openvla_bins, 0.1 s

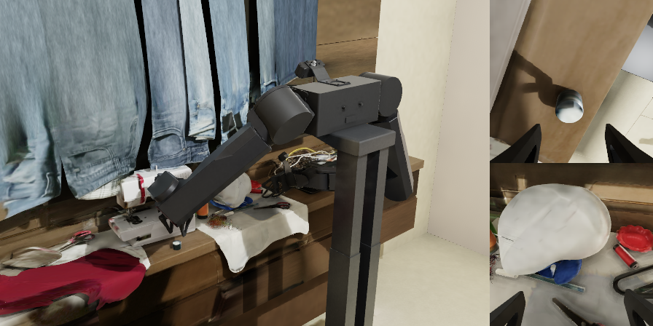R 99 73 2089, -77 13 63, 58 -29 77, 81. L -226 231 1834, 3 93 37, 88 15 -44, 51. Camera 906, 0 -94 -34

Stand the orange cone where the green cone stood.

128 128 128 128 128 128 208 135 121 128 141 114 117 133
